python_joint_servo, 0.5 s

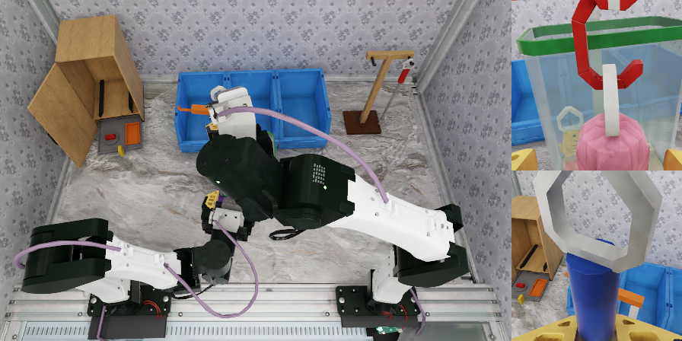R joints 80 95 122 -56 58 24, 202 44 472, 91 32 -26, 33 -94 3, 16. L joints -83 82 22 58 -73 1, 196 49 195, 99 -16 -2, -16 -98 -7, 66. Camera -153 -5 943, 49 0 -87, 0 -100 0
right.servo_j([1.402, 1.656, 2.122, -0.971, 1.018, 0.413])
right.gripper.move(0.016)
left.servo_j([-1.452, 1.435, 0.379, 1.006, -1.268, 0.015])
left.gripper.move(0.066)

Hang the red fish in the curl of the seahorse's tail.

right.servo_j([1.400, 1.648, 2.112, -0.924, 0.969, 0.380])
right.gripper.move(0.000)
left.servo_j([-1.567, 1.145, 0.287, 0.734, -1.137, 0.016])
